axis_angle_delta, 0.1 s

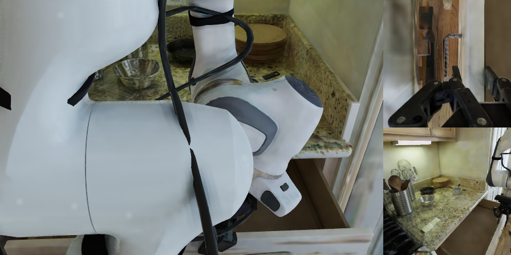R 204 -120 -50, 1 40 -92, 100 -4 0, 36. Camera -250 -54 522, 82 -8 -57, -9 -100 0

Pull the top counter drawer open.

position: 0.5 0.0 0.3; rotation: 0.82 -0.56 -0.06 0.4; gripper: 5.2
